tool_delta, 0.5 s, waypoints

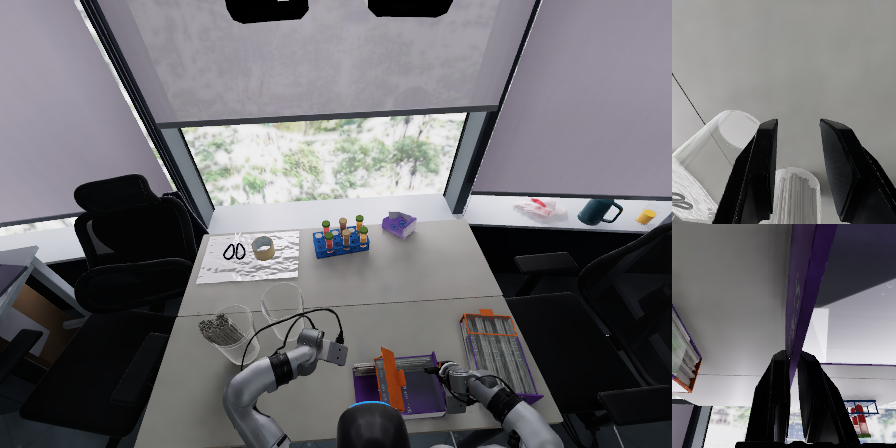R 267 939 315, -4 89 46, -100 -1 -7, 5. L -85 884 341, -2 98 20, -23 19 -95, 24. Camera 1020, -2 72 69, 100 3 0

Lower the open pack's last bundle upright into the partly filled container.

R500496500502501501495 L557496527491525481501
